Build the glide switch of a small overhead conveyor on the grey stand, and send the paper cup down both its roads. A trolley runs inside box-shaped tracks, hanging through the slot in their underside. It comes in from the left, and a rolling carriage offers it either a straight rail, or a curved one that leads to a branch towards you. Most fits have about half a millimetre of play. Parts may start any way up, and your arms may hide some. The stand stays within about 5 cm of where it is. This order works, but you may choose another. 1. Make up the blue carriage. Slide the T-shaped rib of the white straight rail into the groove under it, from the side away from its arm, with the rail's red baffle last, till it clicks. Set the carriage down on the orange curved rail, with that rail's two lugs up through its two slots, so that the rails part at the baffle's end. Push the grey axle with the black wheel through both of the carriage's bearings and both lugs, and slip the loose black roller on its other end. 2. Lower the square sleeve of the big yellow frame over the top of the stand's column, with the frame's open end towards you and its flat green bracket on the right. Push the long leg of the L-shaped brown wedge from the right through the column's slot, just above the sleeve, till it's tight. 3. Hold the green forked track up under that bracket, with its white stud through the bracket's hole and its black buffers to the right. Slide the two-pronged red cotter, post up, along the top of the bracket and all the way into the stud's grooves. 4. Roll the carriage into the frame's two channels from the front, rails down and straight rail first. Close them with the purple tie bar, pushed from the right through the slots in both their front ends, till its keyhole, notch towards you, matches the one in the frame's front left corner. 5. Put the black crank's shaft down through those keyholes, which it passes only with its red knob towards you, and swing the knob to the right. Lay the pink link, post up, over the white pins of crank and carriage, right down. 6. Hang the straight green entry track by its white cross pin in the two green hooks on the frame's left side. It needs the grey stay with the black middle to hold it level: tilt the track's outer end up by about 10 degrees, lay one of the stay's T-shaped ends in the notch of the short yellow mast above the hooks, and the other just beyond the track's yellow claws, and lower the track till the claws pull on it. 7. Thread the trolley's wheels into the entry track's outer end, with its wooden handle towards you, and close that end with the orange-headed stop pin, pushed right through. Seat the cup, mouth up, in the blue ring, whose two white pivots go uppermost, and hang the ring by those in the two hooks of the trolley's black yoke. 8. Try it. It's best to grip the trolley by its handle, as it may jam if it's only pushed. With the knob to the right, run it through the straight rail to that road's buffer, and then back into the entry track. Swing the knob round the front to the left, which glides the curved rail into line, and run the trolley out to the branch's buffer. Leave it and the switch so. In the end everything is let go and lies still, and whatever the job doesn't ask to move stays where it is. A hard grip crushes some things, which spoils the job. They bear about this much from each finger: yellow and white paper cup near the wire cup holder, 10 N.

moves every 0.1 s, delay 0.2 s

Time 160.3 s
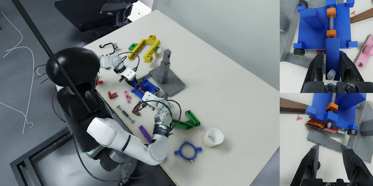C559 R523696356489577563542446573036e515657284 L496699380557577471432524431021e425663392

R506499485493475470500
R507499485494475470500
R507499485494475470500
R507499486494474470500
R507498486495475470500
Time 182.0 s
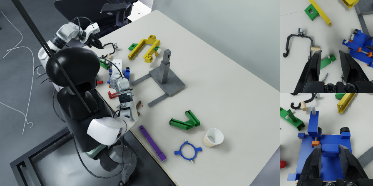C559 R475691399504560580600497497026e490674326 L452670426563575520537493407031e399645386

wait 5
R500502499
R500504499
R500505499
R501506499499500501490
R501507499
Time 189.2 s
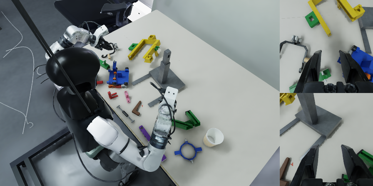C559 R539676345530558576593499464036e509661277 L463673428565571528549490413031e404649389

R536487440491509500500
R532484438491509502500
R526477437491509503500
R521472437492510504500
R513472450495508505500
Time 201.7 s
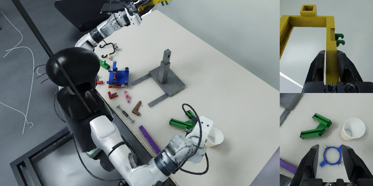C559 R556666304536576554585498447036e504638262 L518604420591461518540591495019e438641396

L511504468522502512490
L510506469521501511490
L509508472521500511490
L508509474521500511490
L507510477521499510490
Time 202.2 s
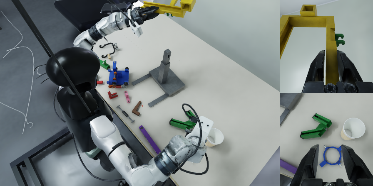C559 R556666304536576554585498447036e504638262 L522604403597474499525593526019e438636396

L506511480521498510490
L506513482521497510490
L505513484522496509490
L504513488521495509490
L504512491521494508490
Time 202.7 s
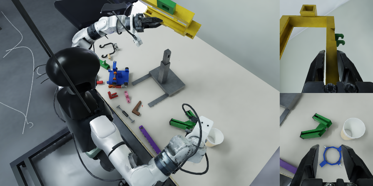C559 R556666304536576554585498447036e504638262 L524608391599491491513580558019e438632395

L503512494521494508490
L503512496521493508490
R498497510503495494494 L502512499521492507490
R497493520506490489494 L501511501521492507490
R494485532511484481500 L500510503521491506490
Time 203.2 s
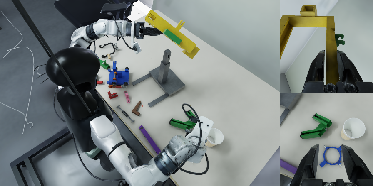C559 R556666304536575555585498447035e503640262 L524613384600506495500556583019e438628394

R493478539514482475500 L500509506521491505490
R490473543517481472500 L500506508521490504490
R489467544518481470500 L499505510522489504490
R488467543519481471500 L498502511522488503490
R486467542518481472500 L498502512521489503490
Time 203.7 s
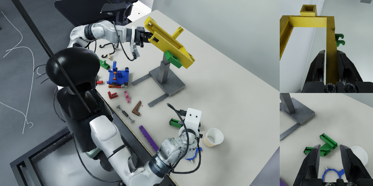C559 R552658320540548579592478467031e502650262 L523617383599515508489522597019e438625393

R485470542518481473500 L498500513521488502490
R484471541519482473500 L497498514521488501490
R483472541519481473500 L496495514522488500490
R483474540518481474500 L495493515522487500490
R478478541516480473500 L494491516522487499490
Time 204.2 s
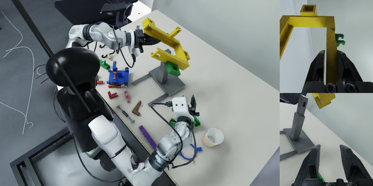C559 R547643338527506596583448480031e504660268 L520618384596515524478486597019e439621392

R475482542514480473500 L494489515521487498490
R476489536510483478500 L495489514517488497490
R479495528506486483500 L495489513514490496490
R486501516502492491500 L498493511507493497490
R491500508501495496500 L500494509503495497490
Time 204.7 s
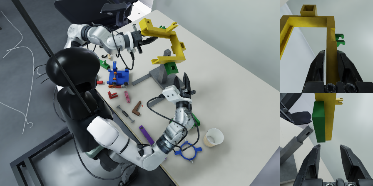C559 R540634354500481598564425486031e510665281 L517614387592505539467457584019e439619391

R493500504 L501494509500496496490
R494499504 L501495508499496496490
R494498504 L501495509499496496490
R494498503 L501495509498496497490
R496498502 L501496507498497497490
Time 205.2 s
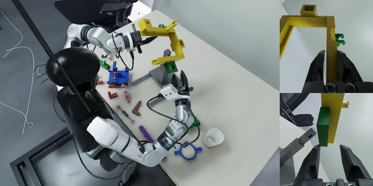C559 R538635355496481598562423487031e511666284 L517614387591503540465454582019e439619390

R496498501 L501498507498497498490
R497498501 L500499505
R498499501 L500499503
hold
hold
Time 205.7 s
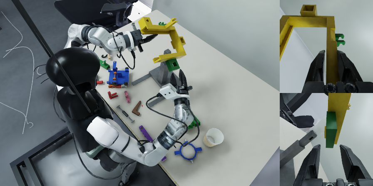C559 R537635356495480598562422488031e511666284 L517613389590501543462456581019e439619391

hold
hold
R501498505
R502497510500501501500
R503498509
R504501508
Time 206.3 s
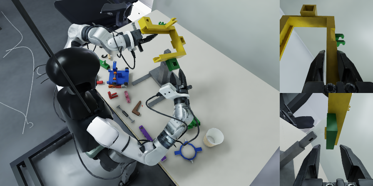C559 R537633357494479598562423487031e511666285 L517613389590501543462456581019e439619391

R503501508
R502501509
R502501509
R502501508
R502501507
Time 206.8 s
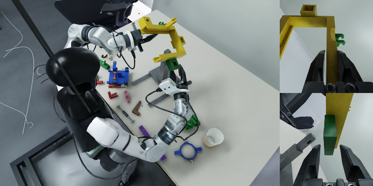C559 R537633361494480598563423487031e512665288 L517613389590501543462456581019e439619391

R502501507
R502501505
R502502502
R502502500500501501469
R502501500500501500469
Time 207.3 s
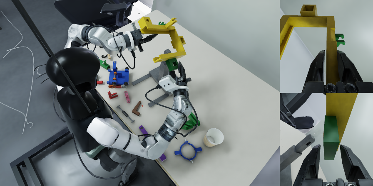C559 R537632363494480598563423488031e513665290 L517613389590501543462456581019e439619391

R502502500500501500483
R502502500500501500486
R502501500500501500486
R502501500500501500486
R502501500
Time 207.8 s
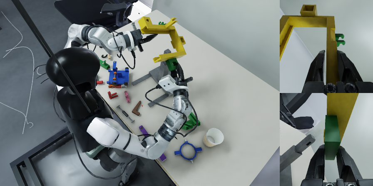C559 R537633364494480598563423487016e513665290 L517613389590501543462456581019e439619391

hold
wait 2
L501499500500500500514
L501498500500499500513
L495498497500499500510
R497495499 L490501495
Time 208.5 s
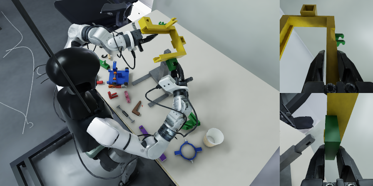C559 R538634364497481598563424487016e513665290 L517612389590500543461457582029e439619391

R497495500 L487502493
R499496500 L490502494
R500497499 L492504493
R501498499 L492504494
R500498499 L491504494
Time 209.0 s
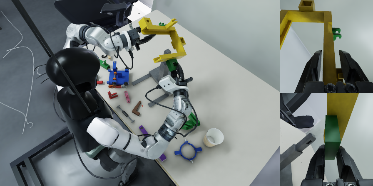C559 R537634364495481598563423488016e513665290 L514611388590500544460458581030e437618391

L492505493501501503500
L492505493501501503500
L493505494501501503500
L495506496502501502500
L499507495502502503500
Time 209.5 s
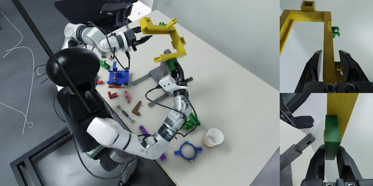C559 R538633364496480598563424487016e513665290 L510610387589499545459459581030e435618391

R498499500 L501508495501502503500
R498499500 L501508497501502503500
L501508497501502503500
L501508497501501504500
L501506497501501503500
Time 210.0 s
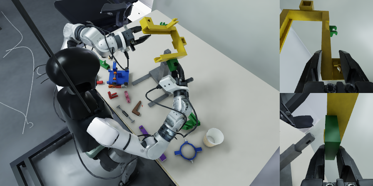C559 R538633363496480598563423487016e513665290 L510610386590499544459458581030e435618391

L501505499
L500503500
L500503500
L500502500
hold
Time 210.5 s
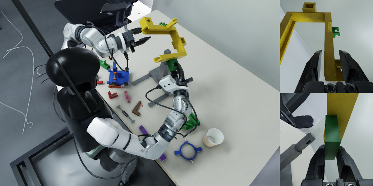C559 R537633363496480598563423487016e513665290 L510612386590500543461457581030e435618391

hold
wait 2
L495502498499500500500
L489505496498500499500
L494514496485500496500
L502521496473500492500
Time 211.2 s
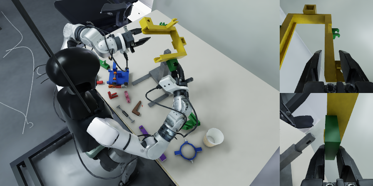C559 R537633363496480598563423487016e513665290 L508613386590502544461457581030e435619391

L508525499464498490500
L508523502463495490500
L506523507464492490500
L505524509464490491500
L501527513465487492500
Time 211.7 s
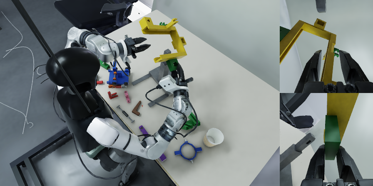C559 R537633363496480598563423487016e513665290 L510627387587516546453502588030e436627394

L499528514466485492500
L498526512466485492500
L499523507466486492500e504511501
L505508498464492489500e506504499
L511501491463496488500
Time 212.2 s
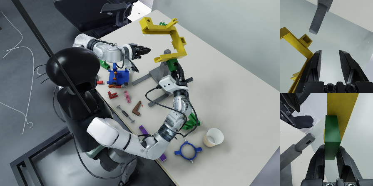C559 R537633363496480598563423487016e513665290 L510642393578535552437547562030e440636395

L514494487463499487500
L514489491462498487500
L511488495462497487500
L510488496462497488500
L507489498462497489500
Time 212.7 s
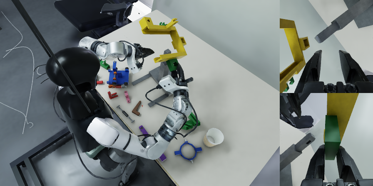C559 R537633363496480598563423487016e513665290 L515644387582548531445580524030e443640395

L506489500462497489500
L504491503462497490500
L503491504462497490500e499512499
L501492507462496491500e498513499
L500494507462496492500
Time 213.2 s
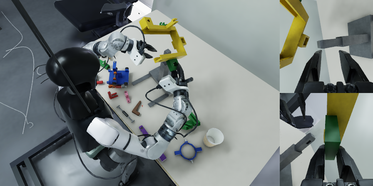C559 R537633363496480598563423487016e513665290 L518643386587548507455585473030e445647394

L499496509461496492500
L497497511462496492500
R498500500499500495490 L495497514462496492500
R496499500498500491490 L495499514462496493500
R494499500497501483490 L493501514462497493500
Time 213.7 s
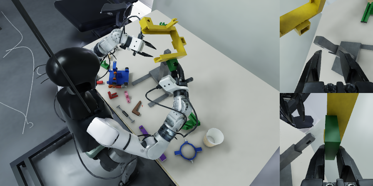C559 R537633363495480598562423487016e513665289 L518644389591539487465558427030e445656392

R493500500496502480490 L492503514463497493500
R491502500495502477490 L490505516463496493500
R491503500494502477490 L490507515463496493500
R490503500495501477490 L488510515463497493500
R490504500495500477490 L487511515463497493500
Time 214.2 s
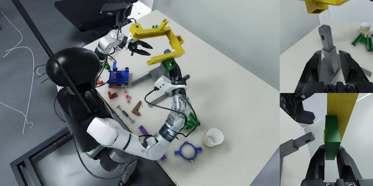C559 R533632363491487599537407491016e514662288 L514649395595521476474509404030e444666388

R490505500495500477490 L484512515464497492500
R490505500495500477490 L484514514464497492500e492517489
R494509500496500484490 L481515515464496491500e490518487
R497513500497500490490 L480516513464497490500
R501510500499501497490 L483512510471497490500
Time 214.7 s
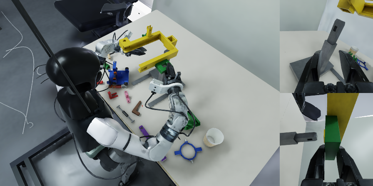C559 R528633363486498599503400498016e515660287 L508657404598499480481457412030e441675382

R504507500 L486508507478498492500
R504503501 L492501503489499495500
R504502501 L498498498496501497500
R504502501 L501496495
R504502500 L502496495
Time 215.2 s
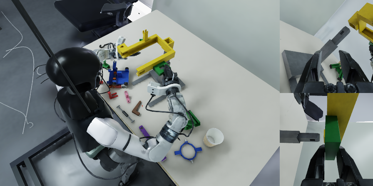C559 R527635363485499599498400499016e515660286 L502662408598485489481433428030e439680377

R504502500 L502496495501502499500
R503502500 L502495495501503499500
R502501500 L502496495
L501497497
L501498498
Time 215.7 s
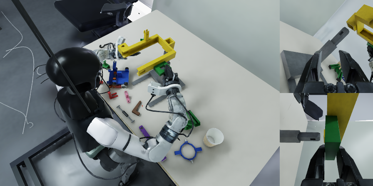C559 R528635363486499599500400499016e515660286 L502662408598484488480433429030e439680377

L501498499
hold
hold
hold
hold
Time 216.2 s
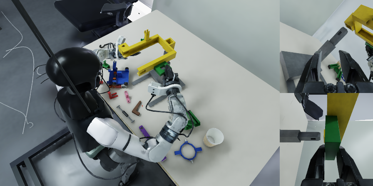C559 R528636363487499599500400499016e514660286 L502661407598483487479433429030e439679378

R500503500
R500506501500500499490
R500508501
R499505500
R499502500
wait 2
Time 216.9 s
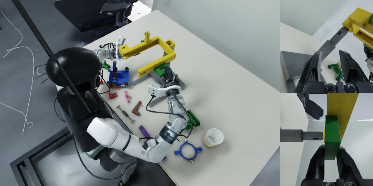C559 R528638363487499599500400499016e514661286 L502661407598483487479433429030e439679378

hold
hold
hold
R498499500
R498498500500499498490
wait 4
R502501500499501501490
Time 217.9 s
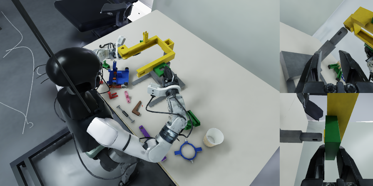C559 R528637363486499599498400499016e514661286 L502661407598483487479433429030e439679378

R503500500498502501490
R502501499
R499502499
R498502500
R498502500
R499503500
R499505500
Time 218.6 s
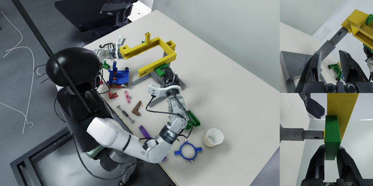C559 R528638363488501599499400501016e514661286 L502661407598483487479433429030e439679378

R499506500
R500507500
R500508500
R501509500
R501511500
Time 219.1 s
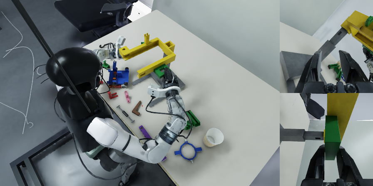C559 R528640363487500599498400500016e514662286 L502661407598483487479433429030e439679378

R501511500
R501512500
R501513500
R501512500
R501512500
